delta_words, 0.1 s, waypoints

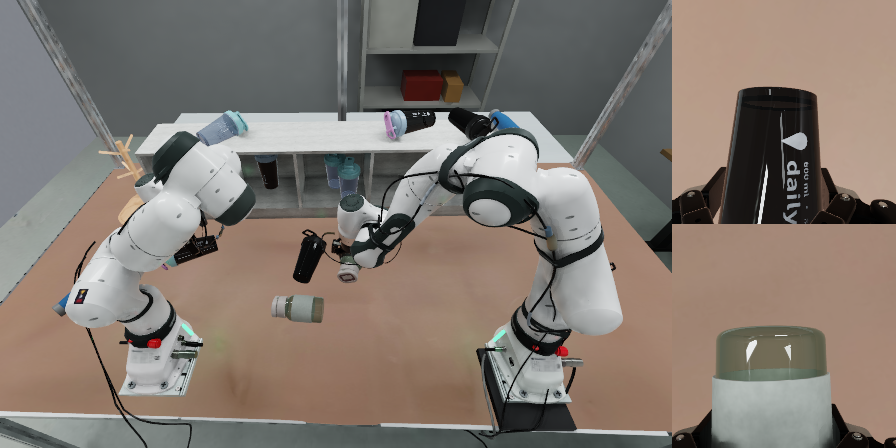R 53 936 759, 6 98 20, 97 0 -25, 86. L -541 933 818, 13 99 7, 48 0 -88, 77. Camera 967, -1 70 71, 100 1 0

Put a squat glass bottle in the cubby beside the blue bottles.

R right 1 up 1 tipaway 0 close 40 L near 1 ccw 1 close 40
